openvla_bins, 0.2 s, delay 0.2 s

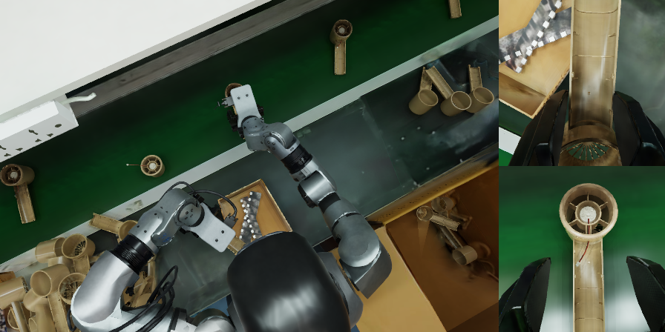R -22 -154 807, -24 -52 82, 95 -30 9, 56. L -85 143 696, 26 41 87, -60 78 -19, 32. Camera 819, 1 -24 -97

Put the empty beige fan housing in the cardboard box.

128 128 128 128 128 128 175 146 121 129 127 129 117 0
